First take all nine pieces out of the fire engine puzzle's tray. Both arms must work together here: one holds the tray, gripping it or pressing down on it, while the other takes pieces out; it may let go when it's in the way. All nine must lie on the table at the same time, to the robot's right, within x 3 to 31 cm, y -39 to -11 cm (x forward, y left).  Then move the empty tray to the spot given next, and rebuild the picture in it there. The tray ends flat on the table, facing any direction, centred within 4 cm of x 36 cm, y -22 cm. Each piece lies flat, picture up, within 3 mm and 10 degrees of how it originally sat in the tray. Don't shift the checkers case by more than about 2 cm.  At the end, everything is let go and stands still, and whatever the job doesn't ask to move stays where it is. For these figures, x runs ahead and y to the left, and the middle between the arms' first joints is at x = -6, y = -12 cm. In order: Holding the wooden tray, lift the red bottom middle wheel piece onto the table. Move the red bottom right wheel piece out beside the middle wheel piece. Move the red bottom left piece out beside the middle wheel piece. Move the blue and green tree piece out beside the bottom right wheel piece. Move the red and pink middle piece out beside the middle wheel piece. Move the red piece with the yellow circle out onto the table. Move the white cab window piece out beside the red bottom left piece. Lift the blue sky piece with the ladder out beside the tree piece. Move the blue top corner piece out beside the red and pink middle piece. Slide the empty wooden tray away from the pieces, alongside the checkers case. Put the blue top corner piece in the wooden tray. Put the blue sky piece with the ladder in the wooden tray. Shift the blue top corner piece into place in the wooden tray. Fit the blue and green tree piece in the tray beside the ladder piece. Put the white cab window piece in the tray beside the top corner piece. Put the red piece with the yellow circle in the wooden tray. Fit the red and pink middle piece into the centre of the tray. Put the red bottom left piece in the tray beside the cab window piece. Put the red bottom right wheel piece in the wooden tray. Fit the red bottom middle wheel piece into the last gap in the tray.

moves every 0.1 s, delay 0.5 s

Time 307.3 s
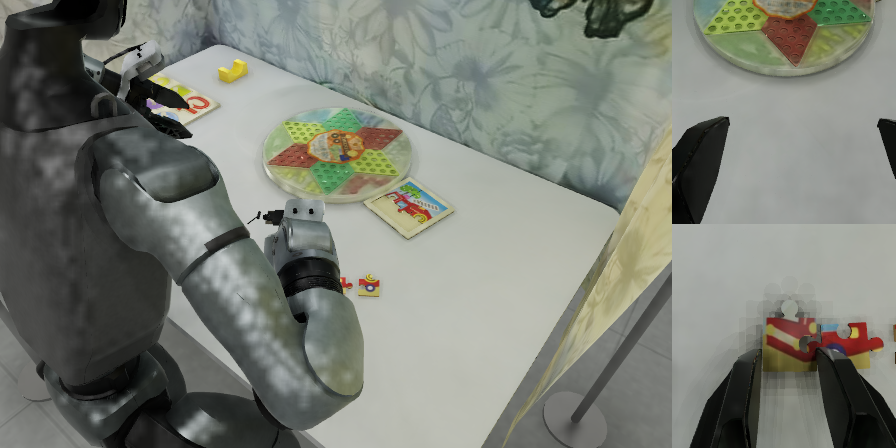C544 R490637367511583555599497486028e496592303 L440615426577560522527500404081e383607388

R524501531499520501500
R524501531499521501500
R525500531499521501500
R525499531500520500500
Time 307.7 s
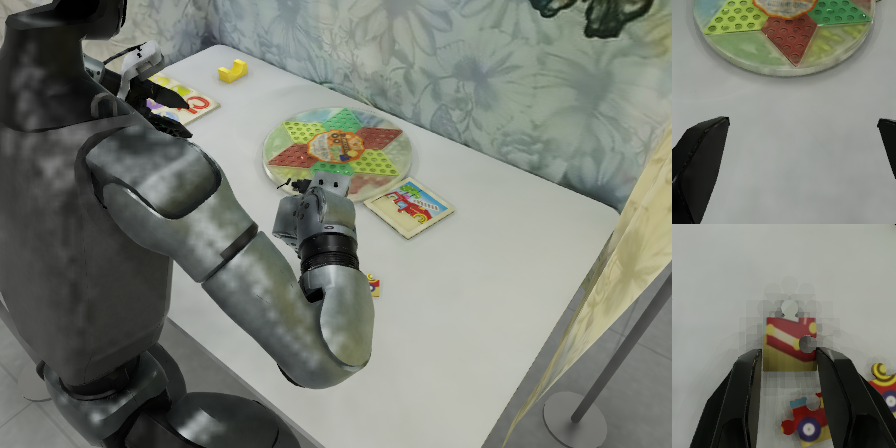C544 R498636380523583551593497462028e497599315 L440615426577560522527500404081e383607388

R517499520500514500500
R516498518500512499500
R517496519501512499500
R516495522501512499500
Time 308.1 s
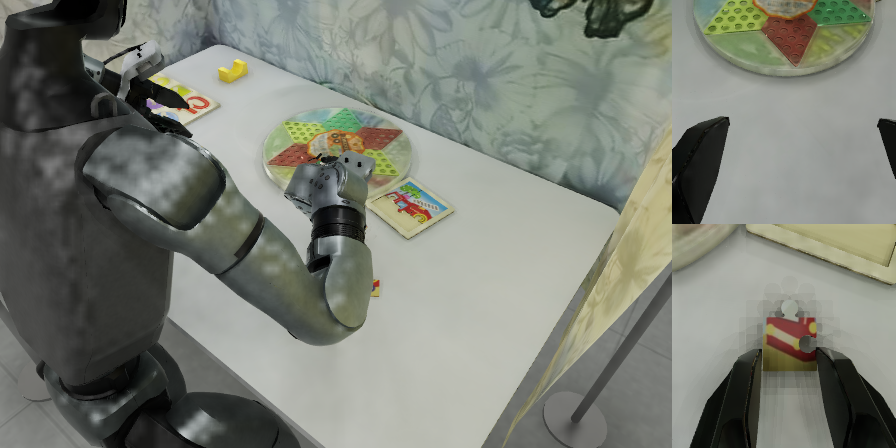C544 R506637391534584543581497441028e497602328 L440615426577560522527500404081e383607388

R514496517501509499500
R511497514501506498500
R509498513502504498500
R507498513502503499500
